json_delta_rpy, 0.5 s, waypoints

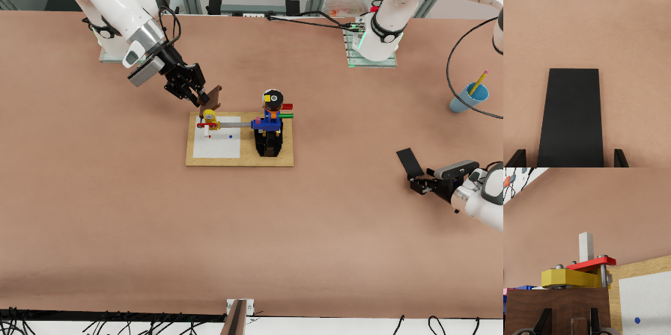R 409 -123 261, 45 58 -68, -2 -75 -66, 35. L 544 619 14, -62 -20 -76, -31 95 0, 74. Camera 840 27 936, -32 0 -95, -1 100 0

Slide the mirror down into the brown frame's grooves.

{"right": {"rotation": {"roll": -0.1, "pitch": 0.0, "yaw": 0.0}, "grip": 0.40}, "left": {"position": {"x": -4.0, "y": -1.3, "z": -1.6}, "rotation": {"roll": 0.1, "pitch": -0.3, "yaw": -0.2}, "grip": 0.83}}
